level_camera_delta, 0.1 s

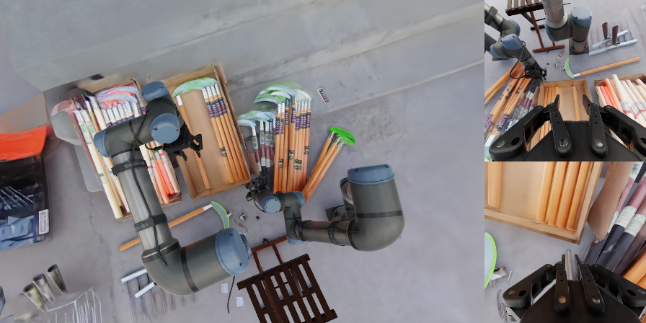R 57 1228 100, -20 93 30, 84 0 55, 21. L -205 862 201, 18 88 -43, -97 9 -23, 51. Camera 1295, -1 98 20, 100 1 0

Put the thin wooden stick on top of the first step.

R499511500500500500501 L500500500500500500499
